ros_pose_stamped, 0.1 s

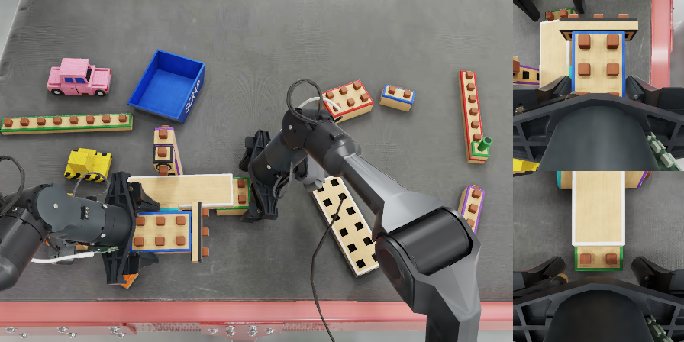R 376 -29 36, -2 39 -92, 100 1 -1, 84. L 272 133 104, 19 -46 -87, -98 0 -21, 63. Camera -6 -4 840, 46 -5 -88, -4 -100 3
right_pose: {position: {x: 0.3762, y: -0.0294, z: 0.0359}, orientation: {x: -0.689, y: -0.696, z: -0.137, w: 0.148}}
right_gripper: {position: 0.0840}
left_pose: {position: {x: 0.2724, y: 0.1328, z: 0.1037}, orientation: {x: 0.664, y: -0.701, z: 0.242, w: 0.094}}
left_gripper: {position: 0.0633}

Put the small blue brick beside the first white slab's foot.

right_pose: {position: {x: 0.3750, y: -0.0267, z: 0.0268}, orientation: {x: -0.689, y: -0.696, z: -0.140, w: 0.147}}
right_gripper: {position: 0.0853}
left_pose: {position: {x: 0.2725, y: 0.1329, z: 0.1038}, orientation: {x: 0.664, y: -0.702, z: 0.241, w: 0.093}}
left_gripper: {position: 0.0224}
